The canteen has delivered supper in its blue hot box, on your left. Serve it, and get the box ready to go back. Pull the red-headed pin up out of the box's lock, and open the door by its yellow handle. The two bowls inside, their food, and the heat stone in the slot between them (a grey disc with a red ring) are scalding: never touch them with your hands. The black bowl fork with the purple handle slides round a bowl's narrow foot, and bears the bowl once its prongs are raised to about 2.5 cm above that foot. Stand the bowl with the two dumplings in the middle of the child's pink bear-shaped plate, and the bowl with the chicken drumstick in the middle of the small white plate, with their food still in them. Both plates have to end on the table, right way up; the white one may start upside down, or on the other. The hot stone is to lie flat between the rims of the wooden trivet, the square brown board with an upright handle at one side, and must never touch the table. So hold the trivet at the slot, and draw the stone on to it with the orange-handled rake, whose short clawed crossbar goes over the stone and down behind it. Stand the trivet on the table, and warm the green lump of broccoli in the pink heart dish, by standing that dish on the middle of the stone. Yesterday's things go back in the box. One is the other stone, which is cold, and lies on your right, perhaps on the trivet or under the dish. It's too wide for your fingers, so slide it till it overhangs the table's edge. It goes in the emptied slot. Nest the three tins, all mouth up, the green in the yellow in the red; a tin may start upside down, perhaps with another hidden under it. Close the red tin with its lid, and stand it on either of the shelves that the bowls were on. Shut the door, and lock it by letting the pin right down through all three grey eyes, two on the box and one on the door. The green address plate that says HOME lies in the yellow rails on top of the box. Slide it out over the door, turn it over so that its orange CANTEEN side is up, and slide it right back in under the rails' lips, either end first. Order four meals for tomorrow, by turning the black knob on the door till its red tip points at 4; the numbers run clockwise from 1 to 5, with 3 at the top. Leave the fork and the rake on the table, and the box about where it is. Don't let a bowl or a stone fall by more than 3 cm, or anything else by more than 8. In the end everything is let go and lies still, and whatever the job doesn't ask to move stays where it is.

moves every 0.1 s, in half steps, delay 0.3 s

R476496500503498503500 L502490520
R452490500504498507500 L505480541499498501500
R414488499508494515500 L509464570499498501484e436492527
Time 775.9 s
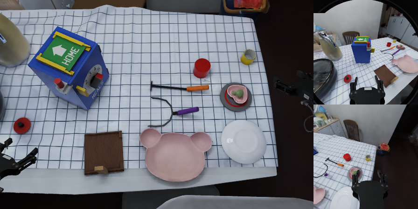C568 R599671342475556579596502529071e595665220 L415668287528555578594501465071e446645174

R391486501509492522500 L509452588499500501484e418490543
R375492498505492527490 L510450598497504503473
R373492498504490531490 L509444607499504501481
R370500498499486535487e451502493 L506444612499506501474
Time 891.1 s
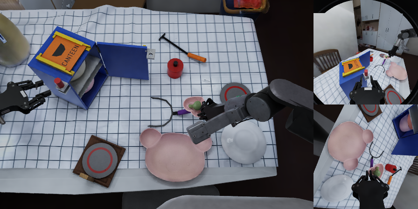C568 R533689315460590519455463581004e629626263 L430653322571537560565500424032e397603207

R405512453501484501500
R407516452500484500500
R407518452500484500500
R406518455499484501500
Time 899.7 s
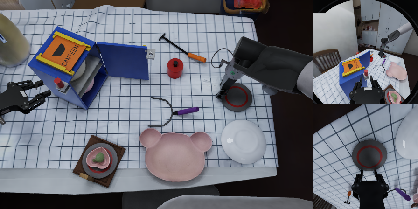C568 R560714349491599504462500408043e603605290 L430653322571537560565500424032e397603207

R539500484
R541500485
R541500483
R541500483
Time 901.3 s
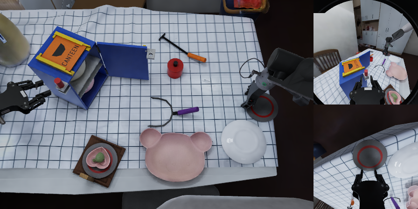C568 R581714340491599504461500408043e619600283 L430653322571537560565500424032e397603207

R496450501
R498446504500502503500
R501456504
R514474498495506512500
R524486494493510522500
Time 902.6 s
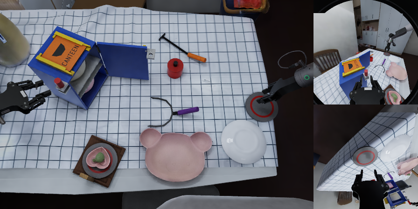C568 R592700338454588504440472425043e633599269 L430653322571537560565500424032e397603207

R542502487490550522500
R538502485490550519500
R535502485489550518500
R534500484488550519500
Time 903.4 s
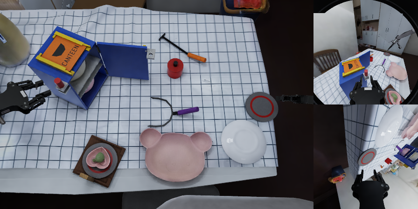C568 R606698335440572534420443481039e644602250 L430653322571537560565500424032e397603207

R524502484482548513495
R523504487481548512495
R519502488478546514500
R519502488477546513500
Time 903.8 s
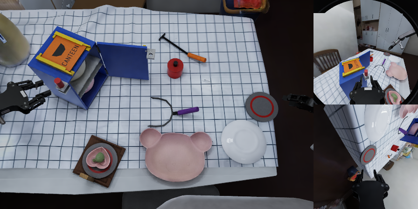C568 R612699334449571548429434522038e647601241 L430653322571537560565500424032e397603207

R518502490477546513500
R515500490476546516500
R515500492475544514500
R515500492474542515500
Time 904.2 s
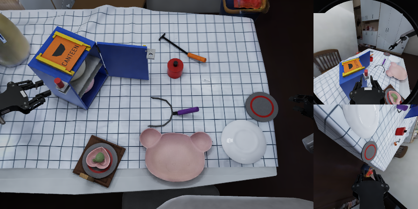C568 R616700332460575552449434556034e648599236 L430653322571537560565500424032e397603207

R512500495474542515500
R512502495474542515500
R504498499485522510500
hold
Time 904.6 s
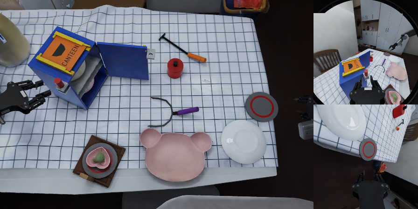C568 R619700330468581548480444580034e649598234 L430653322571537560565500424032e397603207

hold
hold
hold
R503502497487518509500
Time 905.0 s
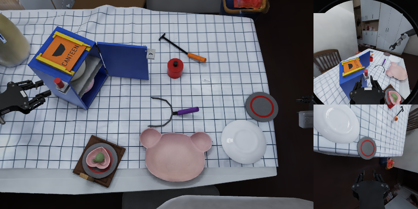C568 R620701329469584545494451587034e648598235 L430653322571537560565500424032e397603207

R506504495475536517500
R507504496472540520495
R507504496470538521500
R507506496472536522500
R506506498472536522500
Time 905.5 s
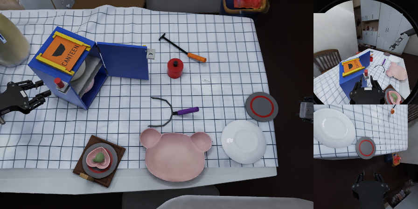C568 R621701328469586539514463592033e648599236 L430653322571537560565500424032e397603207

R506508495470536524500
R505510493470536527500
R505512493471536528500
R505514493473536530500
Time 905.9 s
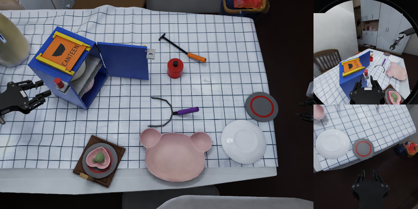C568 R621702327462588530544489589030e647600240 L430653322571537560565500424032e397603207

R503514492473534530500
R503516492473534530500
R501516492475534533500
R499518490477534534500e491534511
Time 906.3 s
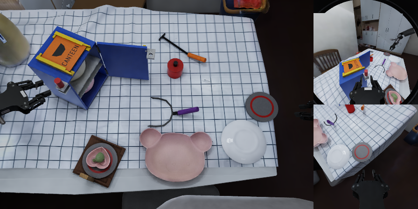C568 R621703327449583523565519573030e646602245 L430653322571537560565500424032e397603207

R499520487477534534500e490538506
R497522487478534536500
R495524486481534536500
R494522487482534537500
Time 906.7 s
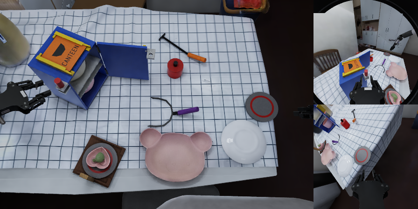C568 R620704326435572525572548550030e644608249 L430653322571537560565500424032e397603207

R492524485484534539500
R491524487485534537500
R488526484488534538500
R487524485491534538500
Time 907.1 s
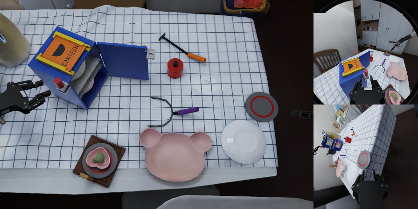C568 R618706326424554536564573525030e641615250 L430653322571537560565500424032e397603207

R484526482492536539500
R483526483495536539500
R480528480496536538500
R477528483499536538500e483554454
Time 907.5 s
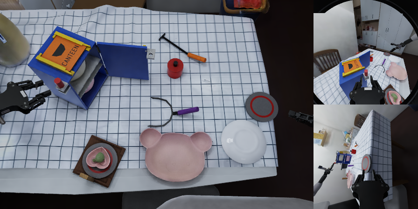C568 R616708326423534554544590506030e639624248 L430653322571537560565500424032e397603207

R476524482501534534500e480556448
R481522485502534530500
R485518486501524523500
R482516489502516517500
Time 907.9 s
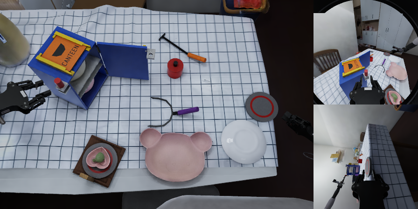C568 R612711325434513574517598499030e636633242 L430653322571537560565500424032e397603207

R490510495501512510500e485526474
R495508494501508507500e488522471
R503502495501506504500
R499506493
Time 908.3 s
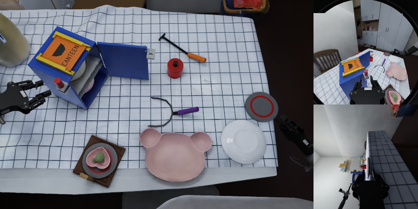C568 R610714324446502584503600499030e632640236 L430653322571537560565500424032e397603207

R499504496
hold
hold
hold
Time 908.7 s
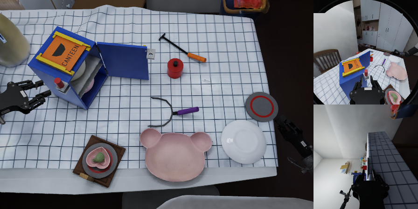C568 R609714324448500586500600500030e631643233 L430653322571537560565500424032e397603207

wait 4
R491500514
R483500529
R480494534501500501495
R483494532501500501495e488516495
R486496523e488516489
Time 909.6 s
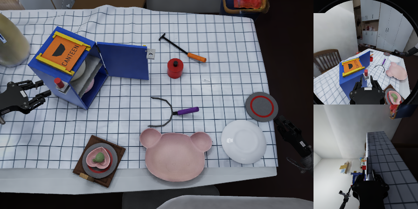C568 R608715325448501586501600499030e630643233 L430653322571537560565500424032e397603207

R496496517
R498500507500500500475
R500500503500500500475
R500498503500500500487
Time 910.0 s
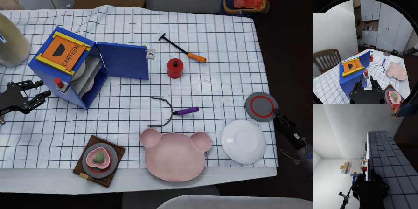C568 R605714330448500585500600500025e628645234 L430653322571537560565500424032e397603207

R501500501500500500493
R501500501500500500493
R501500501500500500493
hold
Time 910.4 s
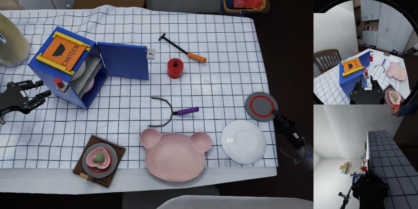C568 R605714331448501585500600500008e629645233 L430653322571537560565500424032e397603207

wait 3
R500474500
R500450500
R499438499
R497444497e531466462
R482458497501496499493e518480466
R472468498501496499493
R443462499502492496493
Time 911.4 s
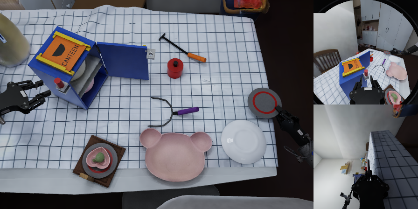C568 R604706331448501585501600499008e634639230 L430653322571537560565500424032e397603207

R422448502503488495493
R402442504503486495493
R392442505502484493493e506490486
R384444504500484494493e498504486
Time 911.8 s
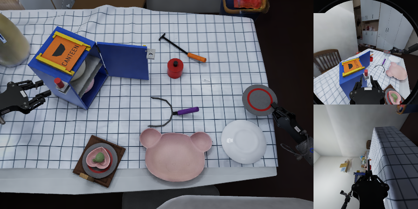C568 R595698331444502583504600500008e637635226 L430653322571537560565500424032e397603207

R385448506500488497493
R378456504499488499493
R375458507499488499493
R373464508497490500493
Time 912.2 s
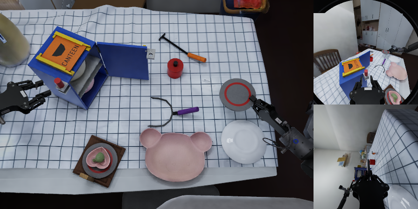C568 R574689333436506577510599500008e638633225 L430653322571537560565500424032e397603207

R372468509497490500493
R370474511499490501493e447562518
R370478511497492503493e437566519
R372484509497492505493
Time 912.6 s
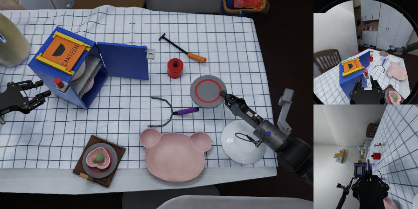C568 R549684334431511572513599497008e634639228 L430653322571537560565500424032e397603207

R372486509498492504493
R375496512498492504493
R372498512498492507493
R373502514498492507493e402546531
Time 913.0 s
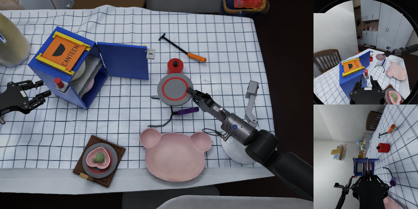C568 R523682335427514567514599495008e622650233 L430653322571537560565500424032e397603207

R373502511500492506493e396540528
R386504510499494508493
R396504509501494507493
R422502508502494506493
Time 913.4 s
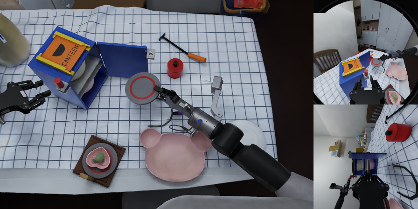C568 R498684337423513562512599495008e605659240 L430653322571537560565500424032e397603207

R442498506504494504493
R464500505
R473498503
R487496503
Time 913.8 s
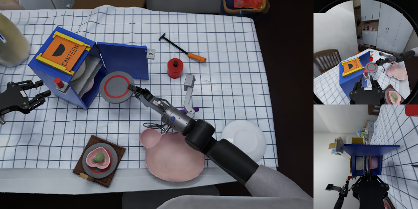C568 R479686339419509559508600496008e590663246 L430653322571537560565500424032e397603207

R496496501
R500496500
R500496500
hold
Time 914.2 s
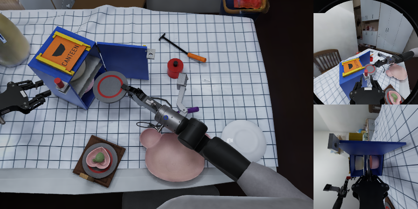C568 R475686339419508558508600496008e586663248 L430653322571537560565500424032e397603207

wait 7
R481498509501498501493
R464498516
R453498520
R452496518
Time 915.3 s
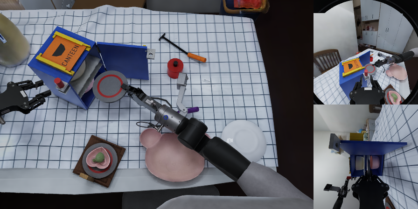C568 R474685339419508558507600497008e586662248 L430653322571537560565500424032e397603207

R455500519
R456502520
R459504520
R461502519
